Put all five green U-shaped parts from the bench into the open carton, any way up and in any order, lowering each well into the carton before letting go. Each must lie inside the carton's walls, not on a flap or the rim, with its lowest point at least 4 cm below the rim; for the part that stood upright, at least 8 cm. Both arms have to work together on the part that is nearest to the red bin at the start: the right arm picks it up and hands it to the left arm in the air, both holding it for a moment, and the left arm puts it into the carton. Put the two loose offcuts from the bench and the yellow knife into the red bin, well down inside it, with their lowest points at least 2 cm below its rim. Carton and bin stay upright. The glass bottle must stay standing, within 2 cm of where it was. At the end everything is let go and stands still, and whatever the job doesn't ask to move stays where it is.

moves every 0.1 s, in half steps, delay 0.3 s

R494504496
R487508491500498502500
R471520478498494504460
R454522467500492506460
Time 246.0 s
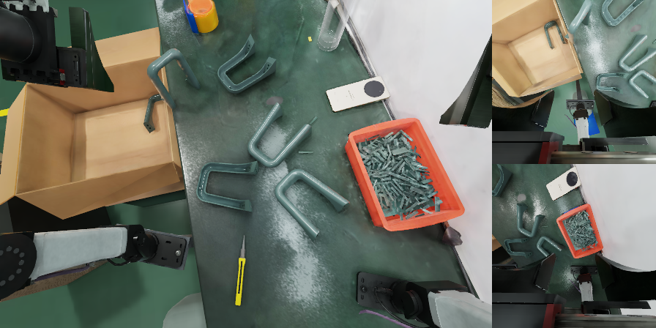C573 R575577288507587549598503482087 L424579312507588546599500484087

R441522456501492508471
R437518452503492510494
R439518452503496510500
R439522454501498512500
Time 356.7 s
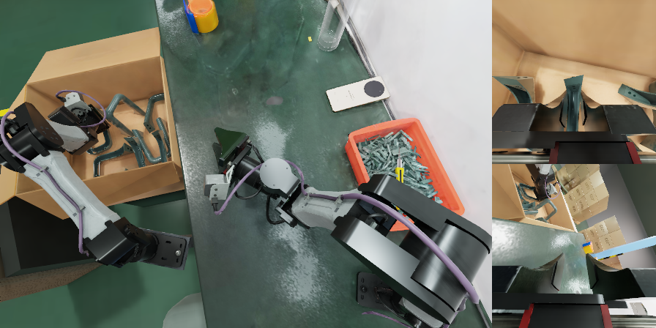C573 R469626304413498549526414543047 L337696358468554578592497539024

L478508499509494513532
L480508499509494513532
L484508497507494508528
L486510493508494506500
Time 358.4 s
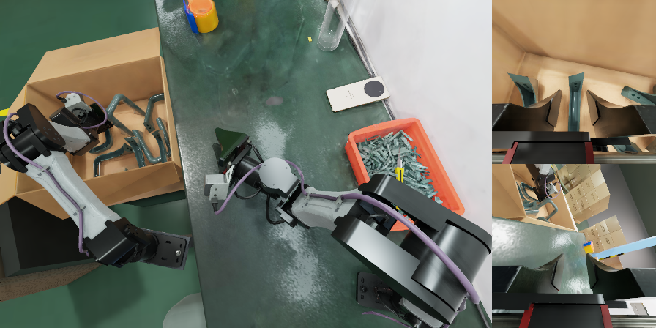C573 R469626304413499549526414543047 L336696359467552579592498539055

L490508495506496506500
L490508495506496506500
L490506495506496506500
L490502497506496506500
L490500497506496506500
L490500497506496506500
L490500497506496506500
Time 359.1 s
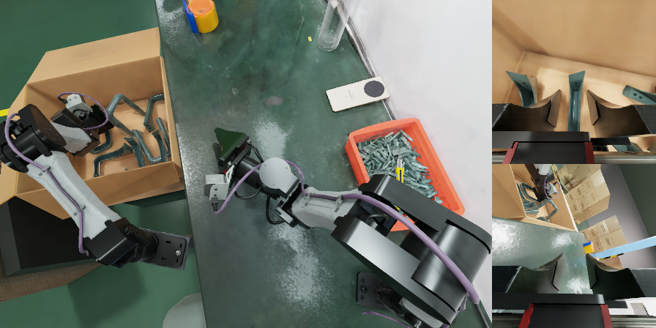C573 R469626304413499549526414543047 L336697358467552579592498540055

L490500497506496506500
L492500497506496506500
L492500497506496506500
L494502498506496504500
L496504496
L496506496
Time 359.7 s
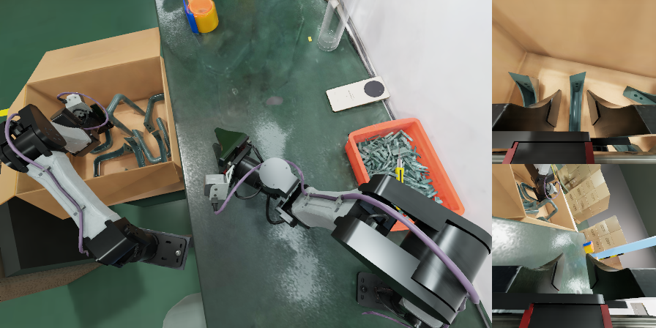C573 R469626304413499549526414543047 L335697359466551579591499540055

L498506494
L498506494
L498504496
L496504496
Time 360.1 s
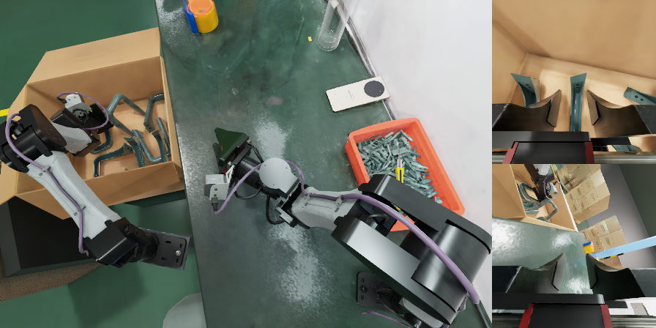C573 R469626304413499549526414543047 L335697359465550579591499541055

L499492492
L501478488
L503442480
L499394482506498504500
L491336491511498509500
L477342513515498513500
L483342509513500511500
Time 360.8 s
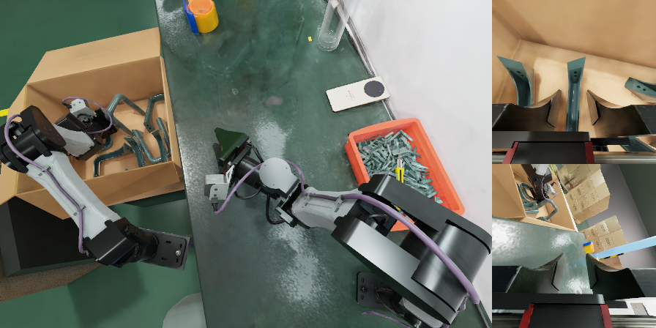C573 R469626304413499549526414543047 L338701355467554577591498541055

L499362492508500506500
L512366471
L508348476
L505336482
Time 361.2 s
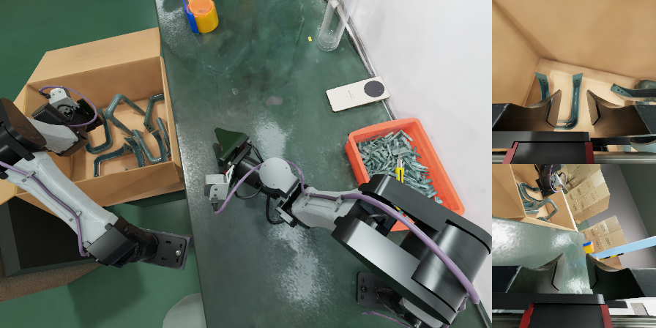C573 R469626304413499549526414543047 L337680353464550579591499542055

L505352486
L509376487
L511418491
L508446495496504496500
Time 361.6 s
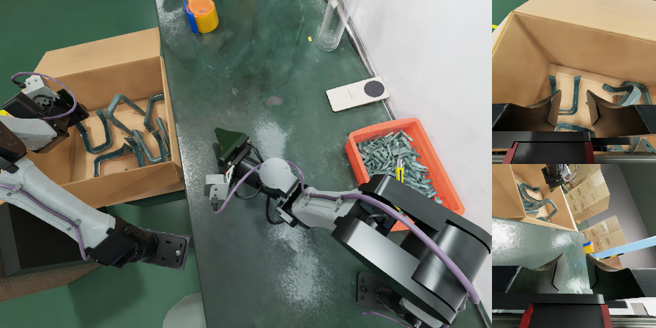C573 R469626304413499549526414543047 L337659350462548579590500543055

L506462500
L500458506
L495450510506504504500
L493446512508504506500
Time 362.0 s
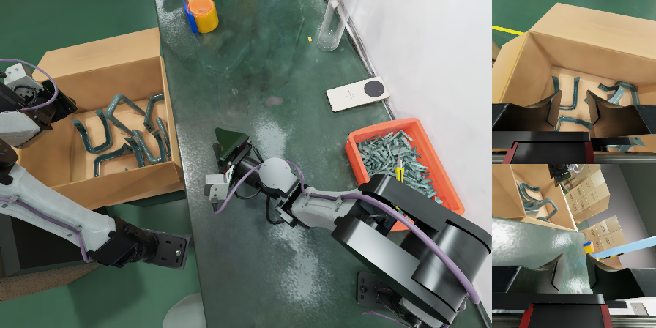C573 R469626304413499549526414543047 L338650348463550578590499543055

L493444514509504509500
L491442513509504509500
L491442515509504509500
L491442515509504509500
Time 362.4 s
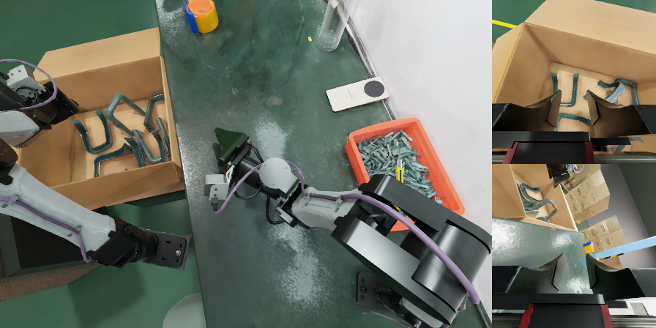C573 R469626304413499549526414543047 L339652347464554576590498543055

L491442515511504509500
L491442515511504509500
L491442515511504509500
L491442515511504509500
L491442515511504509500
L491442515511504509500
L491444513509504509500
L495454514507504508500
L499474508506504504500
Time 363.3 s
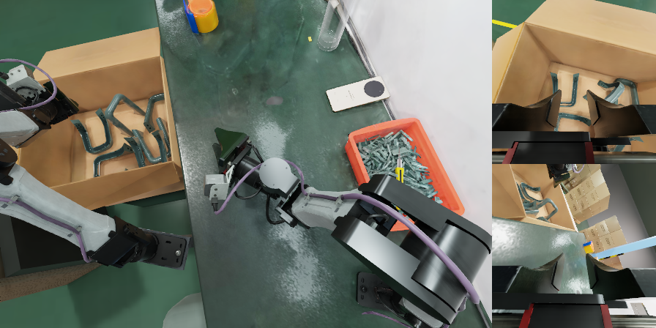C573 R469626304413499549526414543047 L339651347464554576590498543055

L504496502
L504502502
L504502502
L504502502
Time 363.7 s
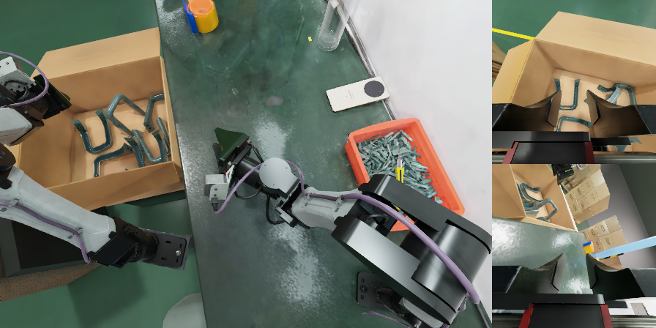C573 R469626304413499549526414543047 L338644349463549579590500543055

L504502502
L504502502
hold
hold
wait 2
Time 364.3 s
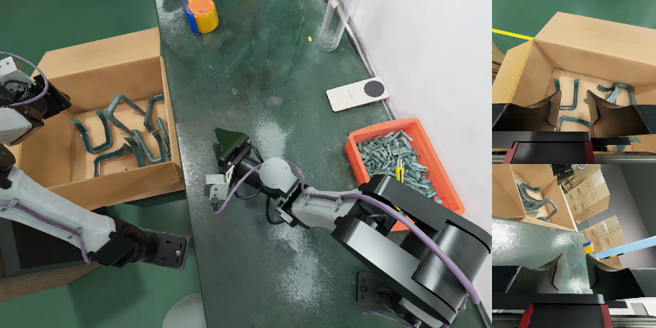C573 R469626304413499549526414543047 L338644349464549579591499542055

hold
hold
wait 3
L500504498
L500504498
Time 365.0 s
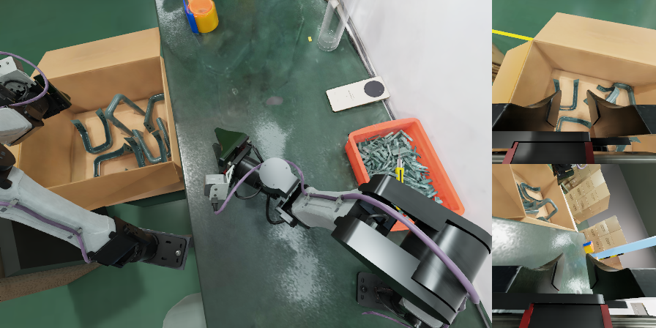C573 R469626304413499549526414543047 L338644349464549579591499542055

L502506498
L502506498
L502506498
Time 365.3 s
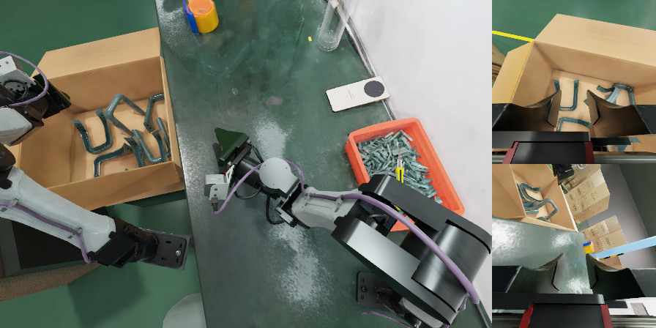C573 R469626304413499549526414543047 L338644349464548580591500542055

done
